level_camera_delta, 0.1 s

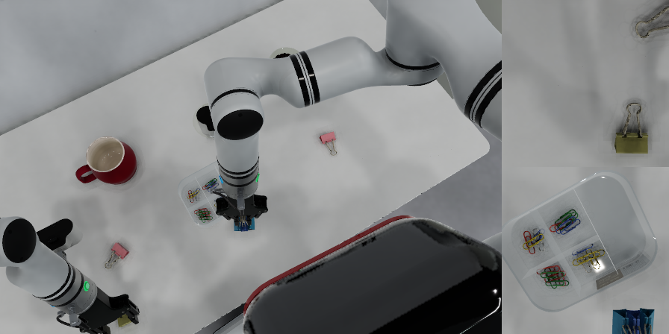R -15 698 133, 2 98 -22, 100 -1 6, 16. L -241 749 -51, 18 92 -36, 90 0 44, 46. Camera 806, 0 95 32, 100 0 0

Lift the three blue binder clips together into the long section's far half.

R495500520501519500484 L500500500500500500501
